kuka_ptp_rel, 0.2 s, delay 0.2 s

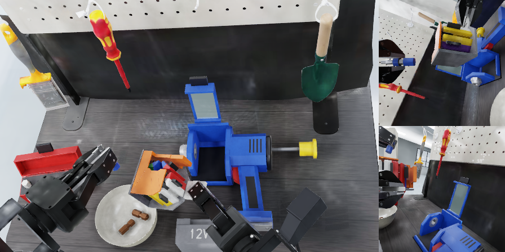R joints -22 -44 77 -96 -122 -20 16, 429 -48 165, 72 67 -17, 1 -27 -96, 7. L joints -22 55 -73 -111 -117 23 -23, 444 94 257, 85 -49 -17, 41 84 -37, 13. Camera 154 -200 856, 49 23 -84, 12 -97 -19

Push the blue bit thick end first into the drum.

R: GRIP(0.0)
L: PTP_REL {A1 -0.13, A2 -2.55, A3 -0.08, A4 4.09, A5 -3.23, A6 2.81, A7 2.84}
L: GRIP(0.0)
